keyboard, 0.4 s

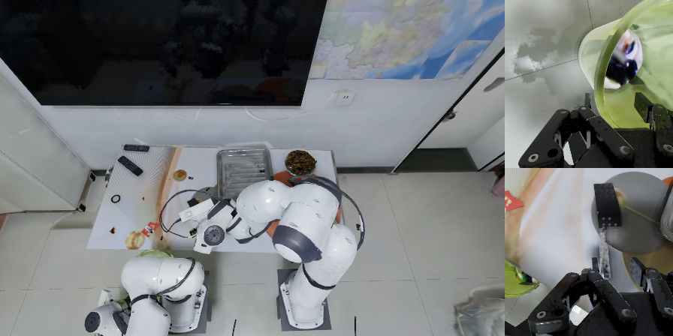R -194 1151 413, -25 87 42, 86 0 50, 47. L -538 1480 139, 10 95 31, 18 -32 93, 60. Camera 1797, 2 85 53, 100 -2 0

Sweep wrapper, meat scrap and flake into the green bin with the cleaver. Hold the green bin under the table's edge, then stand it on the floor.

R> a2 f2 s1 q1 L> d1 f4 w1
